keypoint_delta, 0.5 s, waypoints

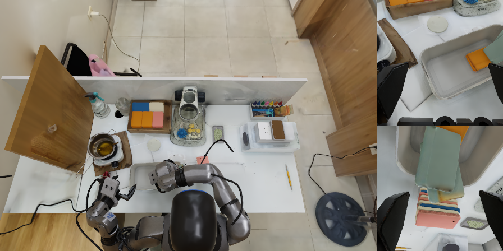R -47 911 138, 19 98 7, -35 0 94, 71. L -243 853 93, 35 60 72, 92 -8 -38, 82. Camera 1037, 1 93 37, 100 -1 0

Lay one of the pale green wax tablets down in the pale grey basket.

R479520502488499481534498500 L500500500504500498495500502
